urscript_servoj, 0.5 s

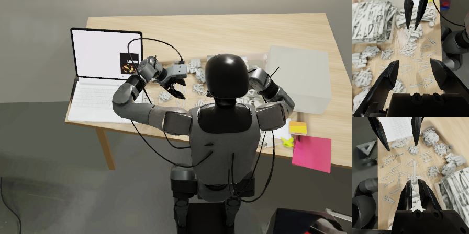R joints -45 -31 23 -36 56 85 8, 244 8 119, 25 65 -72, 93 -37 -1, 12. L joints -54 74 -48 -6 -38 16 -72, 252 104 126, -10 -69 -72, -99 12 3, 60. Camera -601 159 1236, 55 -2 -83, -3 -100 0
servoj([-0.7915, -0.5490, 0.4067, -0.6234, 0.9762, 1.4871, 0.1403]) # right
rq_move(217) # right
servoj([-0.9481, 1.2932, -0.8380, -0.1000, -0.6584, 0.2855, -1.2589]) # left
rq_move(69) # left

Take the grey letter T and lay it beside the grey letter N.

servoj([-0.8650, -0.3539, 0.3643, -0.2964, 1.6611, 1.5985, -0.8100]) # right
rq_move(255) # right
servoj([-0.7184, 1.5741, -0.7436, -0.0773, -0.8328, 0.1196, -1.1917]) # left
rq_move(68) # left
